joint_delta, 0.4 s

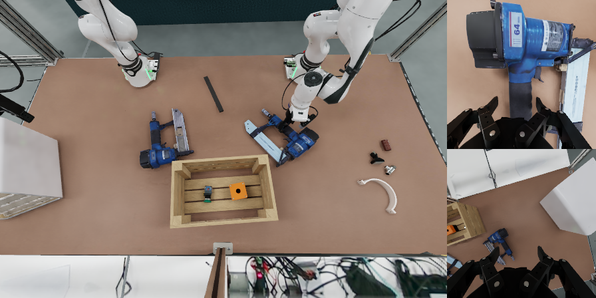R joints -2 0 -3 -86 -1 89 11, 565 -568 505, 6 -4 -100, -26 -97 2, 90. L joints 2 7 -22 -158 28 169 -85, 370 366 34, 10 0 -100, 62 -78 7, 90. Camera 824 27 937, -34 -2 -94, 0 100 -2

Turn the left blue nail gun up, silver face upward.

L477541527527533504471500
